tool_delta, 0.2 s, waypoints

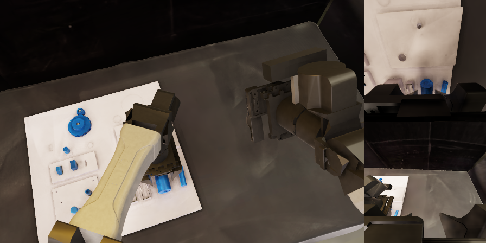R 167 543 271, -25 66 71, 95 0 33, 74. L -51 734 195, -3 100 2, 96 2 27, 48. Camera 766, 0 90 43, 100 0 0

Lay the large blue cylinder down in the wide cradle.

R500500500500500500500 L500500500500500500457
